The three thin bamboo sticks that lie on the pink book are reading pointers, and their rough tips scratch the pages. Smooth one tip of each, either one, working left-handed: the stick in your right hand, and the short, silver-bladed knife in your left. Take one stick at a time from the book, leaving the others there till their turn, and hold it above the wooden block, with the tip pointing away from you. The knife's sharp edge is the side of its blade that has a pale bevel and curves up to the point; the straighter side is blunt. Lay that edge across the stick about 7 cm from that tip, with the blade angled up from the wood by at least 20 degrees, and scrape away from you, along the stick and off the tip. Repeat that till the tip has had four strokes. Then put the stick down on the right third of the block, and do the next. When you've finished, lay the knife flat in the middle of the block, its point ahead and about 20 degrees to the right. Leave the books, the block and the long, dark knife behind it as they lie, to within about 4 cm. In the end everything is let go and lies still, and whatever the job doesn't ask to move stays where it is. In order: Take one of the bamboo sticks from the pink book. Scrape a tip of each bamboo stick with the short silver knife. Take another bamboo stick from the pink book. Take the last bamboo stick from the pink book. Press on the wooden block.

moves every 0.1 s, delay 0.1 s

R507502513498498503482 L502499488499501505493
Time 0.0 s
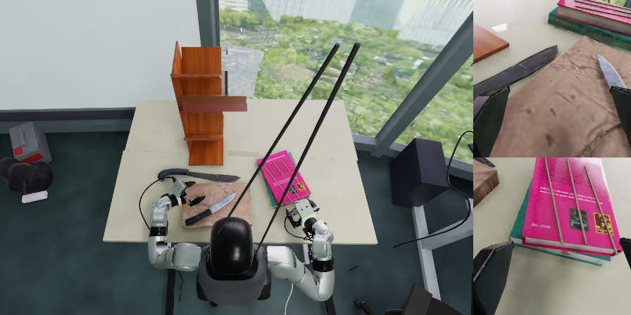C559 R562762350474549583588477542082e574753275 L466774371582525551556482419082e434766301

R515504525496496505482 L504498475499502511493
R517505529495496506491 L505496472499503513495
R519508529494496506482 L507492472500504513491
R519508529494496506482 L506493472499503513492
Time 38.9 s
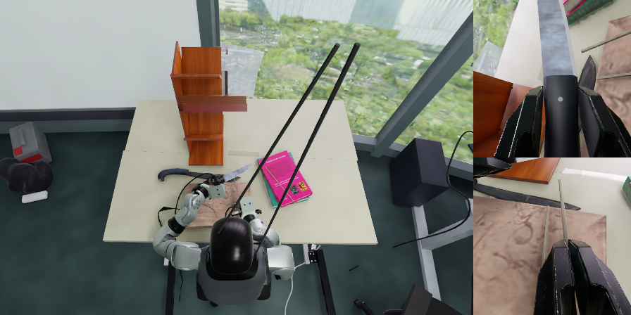C559 R508771359475540588596500528002e548774293 L489764378559540570526572436027e437764314

L497494483500507500490
L498494485501506500490e496501490
L498495488501505500490e497502491
L498496490501504500490
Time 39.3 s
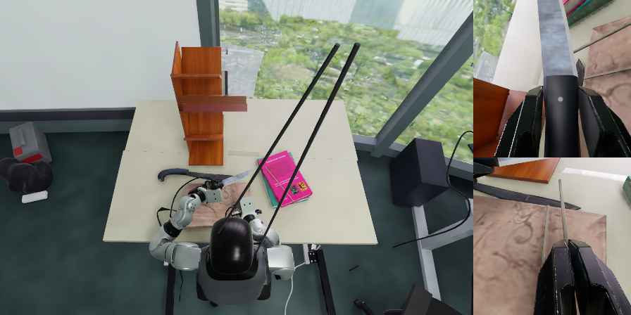C559 R508771359475540588596500528002e548774293 L488762372564540565522571434027e434763310

L498496492501504501490
L498497491500504501490
L499497491500504501490
L499498493
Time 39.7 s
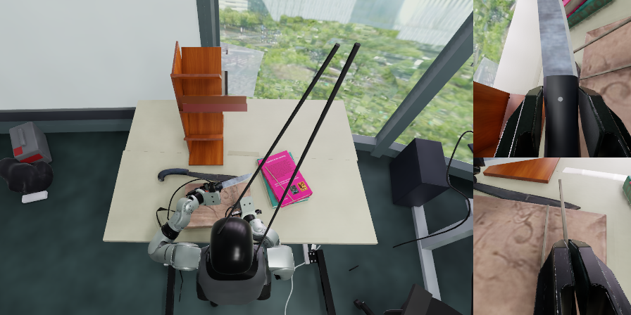C559 R508771359475540588596500528002e548774293 L488761369567540563519572434027e433764308

L499499496
L499500498
hold
L499502499
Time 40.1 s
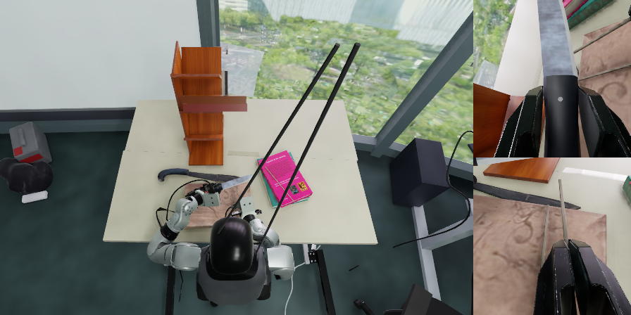C559 R508771359475540588596500528002e548774293 L488760368568539562518573434027e433763307

L499502499
hold
hold
hold
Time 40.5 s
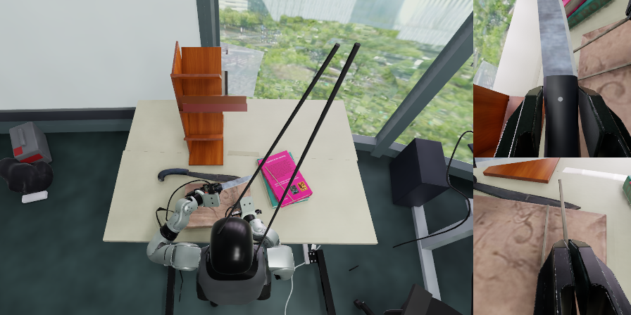C559 R508771359475540588596500528002e548774293 L488761368568540562518573434027e433763307

R499510501501502500498
R499517502502504500498
R498519502502505501498
R497514503503504502498
R498508502503502501498
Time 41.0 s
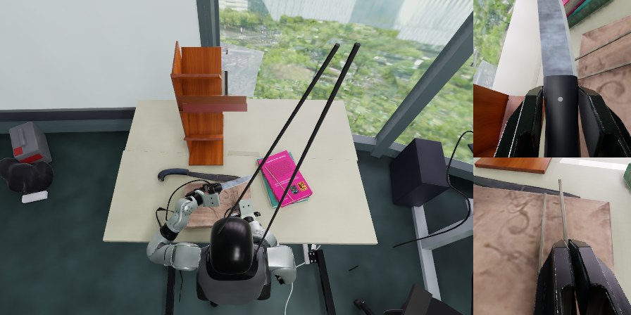C559 R508777360478540589597500524002e550773289 L488761368568540562518572433027e433763307

R498507501
R499506500
R499507500501501501498
R499507501
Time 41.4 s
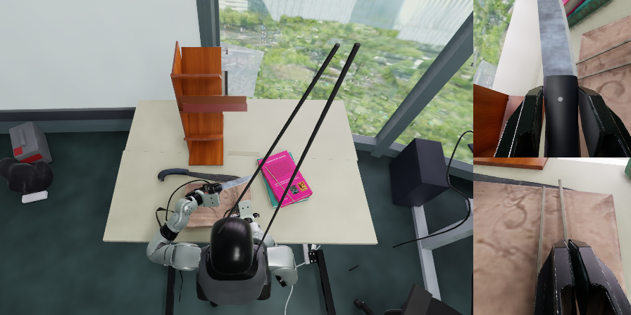C559 R508781360479539590597500523002e551773288 L487761368568540562518572433027e432763307

R499506501
R499506500
R499504500
hold
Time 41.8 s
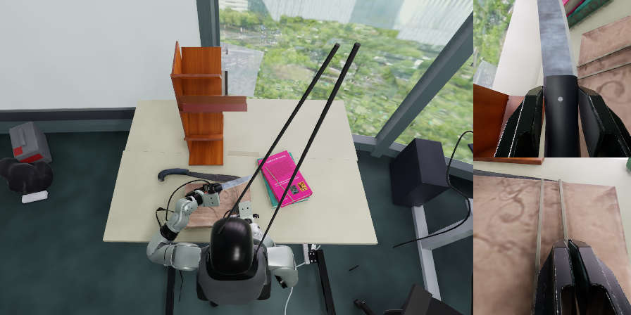C559 R508783360480538590598501522002e551773287 L487761368568540562518572433027e432763307

hold
hold
hold
R500499499501501500514
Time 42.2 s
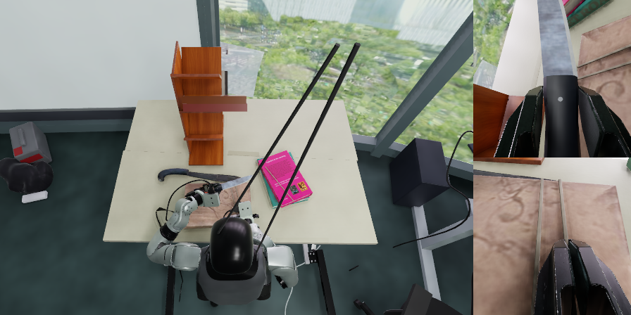C559 R508784360480538590598501522002e551773287 L487761368568540562518572433027e432763307

R500499499500501500511
R500499500500501500507
hold
hold
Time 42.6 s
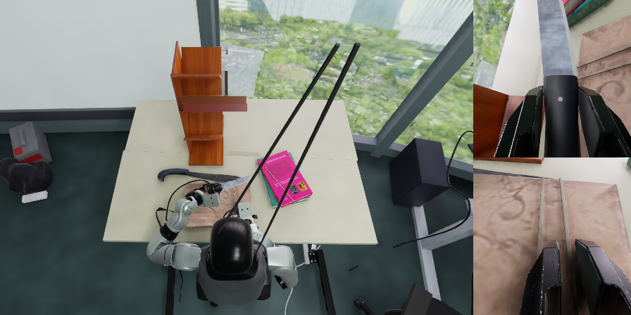C559 R507784360480538590598500522013e550773287 L487761368568540562518572433027e432763307

hold
R498485506
R497472511
R511472514500497500505
R526482513499493499505
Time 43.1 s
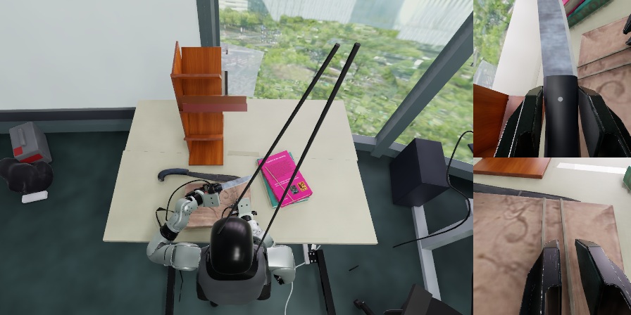C559 R507777363480536591598500522014e550773290 L487761368568540562518572433027e432763307

R533489512498492499500
R534488513499492501500
R536489514499492501500
R535491514500493501500
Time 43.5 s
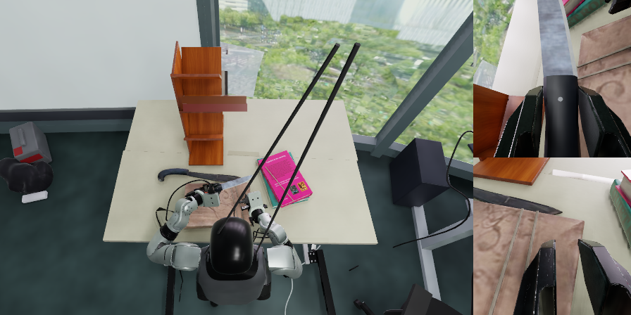C559 R518773366472538588595498531017e557770294 L487761368568540562518572433027e432763307

R536494516499493502507
R538495518500493502507
R538497517500494501500
R538497517501494501505
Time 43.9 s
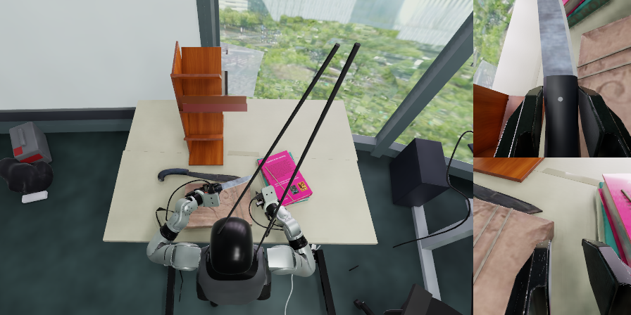C559 R529773370462540583591499542023e567764295 L487761368568540562518572433027e432763307

R541497518501494501500
R541497518501495500500
R540495518501496500500
R536494516502496500500
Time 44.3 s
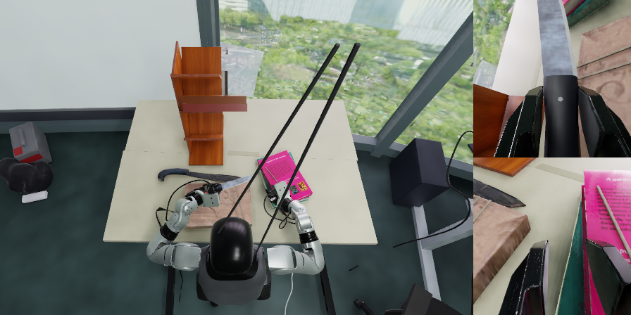C559 R539774374453541578586501551028e573759296 L487761368568540562518572433027e432763307

R535494515502496500500
R530494513502497500500
R524495510
R515500506
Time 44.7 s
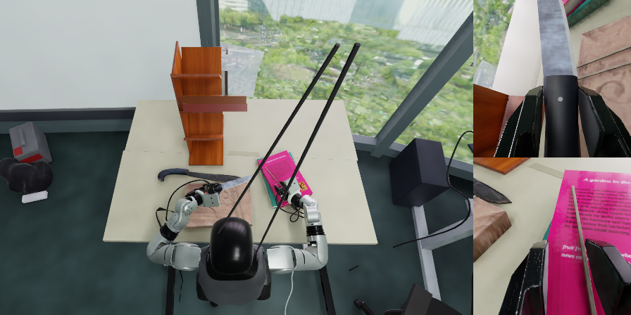C559 R548774377448541575582501557028e575755300 L487761368568540562518572433027e432763307

R511502505
R508502505502502499500
R507502505
R507501505503502500500
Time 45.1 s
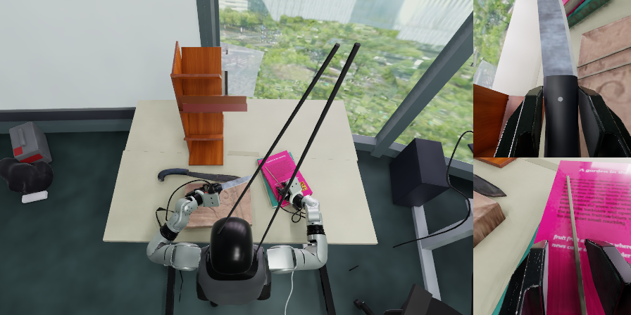C559 R550777377447542574582502557028e575756300 L487761368568540562518572433027e432763307

R507501505503502500500
R508501504502502500500
R508501504
R508500504
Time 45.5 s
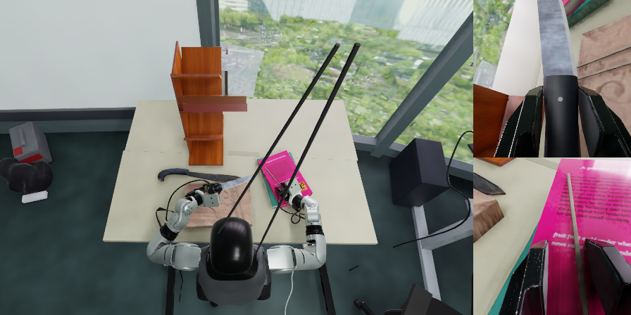C559 R549778378447540574582501558028e574756301 L487761368568540562518572433027e432763307

R508499503
R508499502
R508499503
R508499502
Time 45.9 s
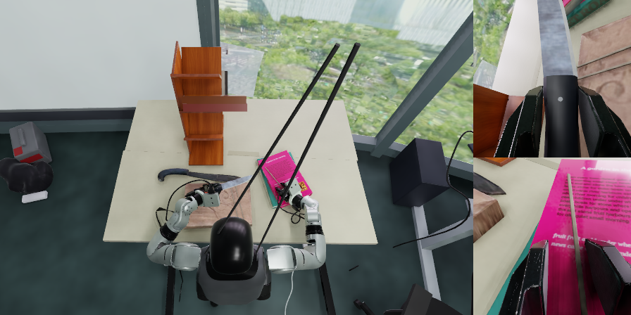C559 R549778378446540574581501558028e574757301 L487761368568540562518572433027e432763307

R507499502
R505499501
R503500500
R501500500
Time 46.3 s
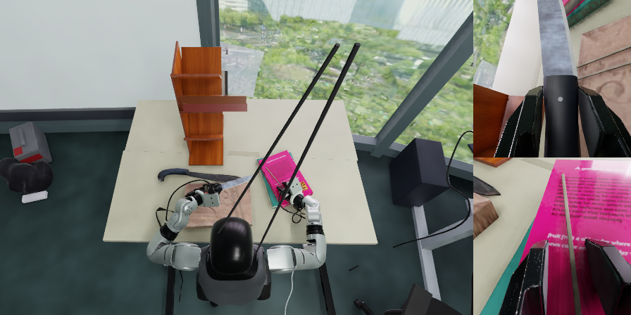C559 R551778379448540575583501556028e574756301 L487761368568540562518572433027e432763307

hold
hold
hold
R499500500501499500472
R499500500501499500472
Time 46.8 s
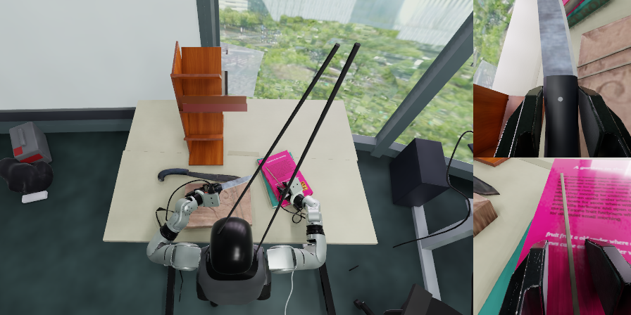C559 R552778379449540576583500556021e574756301 L487761368568540562518572433027e432763307

R498499499500499500485
R497499499
R498499499
hold
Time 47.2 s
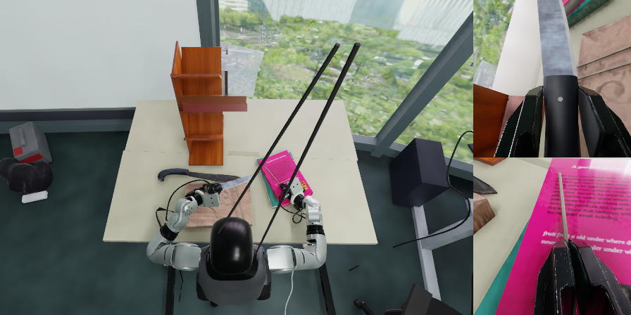C559 R552778379449541576583500556002e574756301 L487761368568540562518572433027e432763307

R490489495
R481478491
R481476492
R475480491502503502498
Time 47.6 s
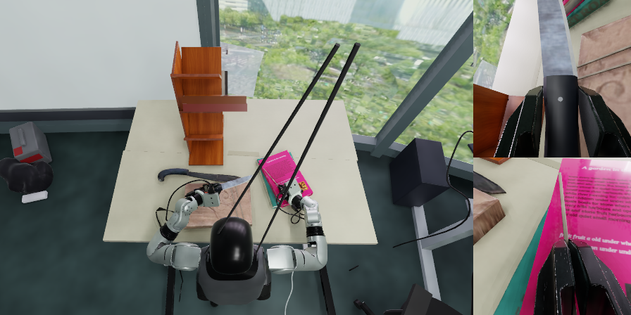C559 R548776376449542575582499557002e575756299 L487761368568540562518572433027e432763307

R470489487501507502498
R465491484501508502498
R464492484502508501498 L505503499499501500490
R464495483501508500498 L510507498499503501490
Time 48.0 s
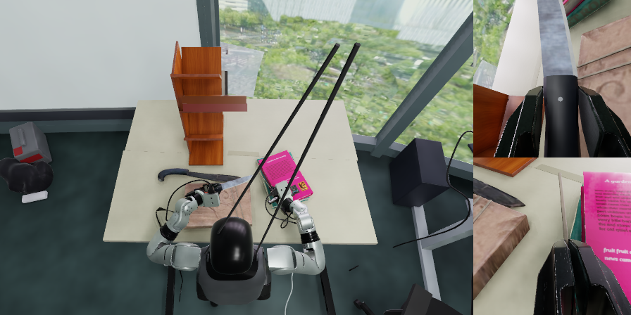C559 R538772372455541579587500550002e572759296 L488761368568540561518572433027e433763307

R462498482501508500498 L514510497499503501490
R461499480500507500498 L514509498500503501490
R461500480500507500498 L515508498501503501490
R463501481499506500498 L514508498501503501490
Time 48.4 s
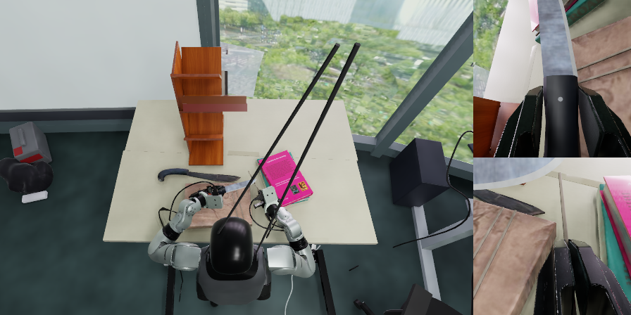C559 R526771368464540584592500539002e565766294 L492764367570542558514571431027e434764307

R473500486500504500498 L510506499
R477499488500503500498 L509504499501502501490
R479499490501503500498 L508503500
R479499490 L509502499501502501490
